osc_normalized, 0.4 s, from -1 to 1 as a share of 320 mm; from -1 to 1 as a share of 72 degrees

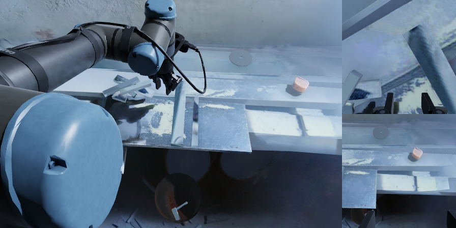R 379 -360 421, 47 -1 -88, -1 -100 1, 88. L 592 63 102, 0 0 -100, -53 -85 -1, 39. Camera 73 -2 762, 53 4 -85, 5 -100 -2

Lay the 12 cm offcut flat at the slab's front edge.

[0.000, 0.000, 0.000, 0.000, 0.000, 0.000, -1.00, 0.089, 0.115, 0.019, 0.005, 0.005, -0.228, 0.11]
